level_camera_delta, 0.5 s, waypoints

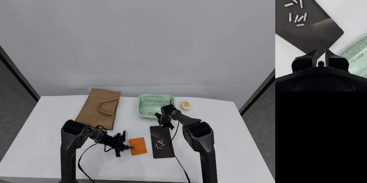R 152 895 501, -4 99 12, -71 -11 70, 16. L -91 948 373, 61 79 6, -6 -3 100, 13. Camera 989, -1 74 67, 100 2 0

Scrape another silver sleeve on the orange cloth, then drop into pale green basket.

R530560416486523497501 L500500500500500500487
